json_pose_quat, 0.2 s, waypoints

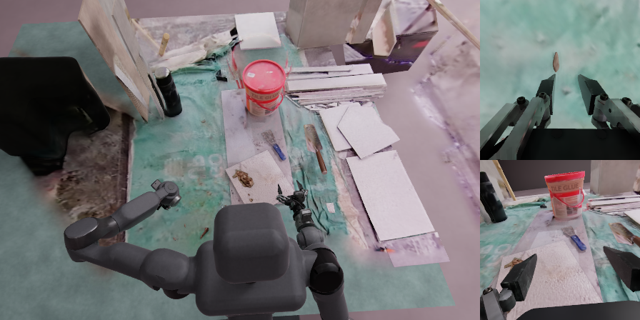R 419 -214 197, 95 14 -28, 15 -99 0, 88. L 399 363 42, 17 18 -97, 73 -68 0, 31. Camera -103 18 1442, 47 -1 -88, -5 -100 -2
{"right": {"position": [0.419, -0.214, 0.197], "rotation": [0.045, -0.798, -0.061, -0.598], "gripper": 0.088}, "left": {"position": [0.399, 0.363, 0.042], "rotation": [0.048, -0.910, -0.395, -0.116], "gripper": 0.031}}

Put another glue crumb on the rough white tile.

{"left": {"position": [0.396, 0.377, 0.032], "rotation": [0.048, -0.912, -0.392, -0.114]}}
